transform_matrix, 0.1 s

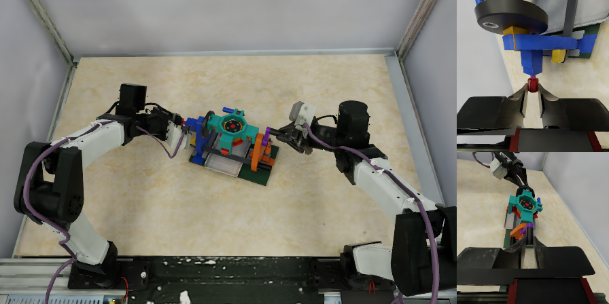R 317 -134 176, 42 87 -25, 90 -35 26, 16. L 416 151 95, 41 -65 -64, -68 25 -69, 22. Camera -167 -35 953, 49 4 -87, 1 -100 -4
right matrix: -0.141 0.898 0.416 0.317 0.338 -0.351 0.873 -0.134 0.930 0.264 -0.254 0.176; gripper: 0.016
left matrix: -0.606 -0.682 0.409 0.416 -0.718 0.247 -0.651 0.151 0.343 -0.688 -0.639 0.095; gripper: 0.022

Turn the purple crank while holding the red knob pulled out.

right matrix: -0.142 0.905 0.400 0.304 0.328 -0.338 0.882 -0.129 0.934 0.257 -0.249 0.176; gripper: 0.000
left matrix: -0.627 -0.670 0.396 0.410 -0.691 0.243 -0.681 0.135 0.360 -0.701 -0.616 0.097; gripper: 0.000
